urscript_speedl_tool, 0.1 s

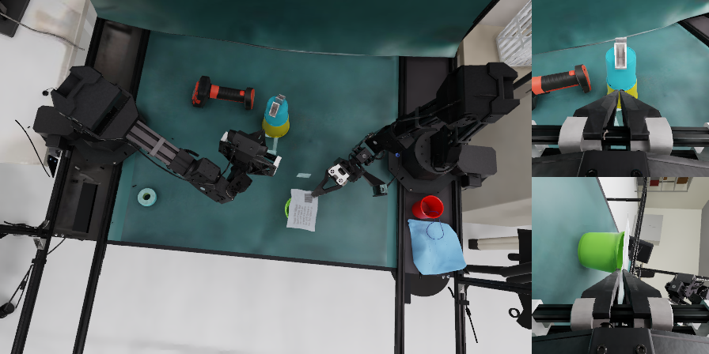R 144 866 156, -74 26 -63, -20 -97 -17, 1. L -3 801 302, 40 39 83, 90 2 -44, 0. Camera 949, 1 97 23, 100 -1 0

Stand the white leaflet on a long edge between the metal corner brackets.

speedl(in_tool([0.003, 0.079, -0.019, 0.02, 0.01, 0.01]), a=5) # right
rq_move(255) # right
speedl(in_tool([0.000, 0.000, 0.000, 0.00, 0.00, 0.00]), a=5) # left
rq_move(255) # left
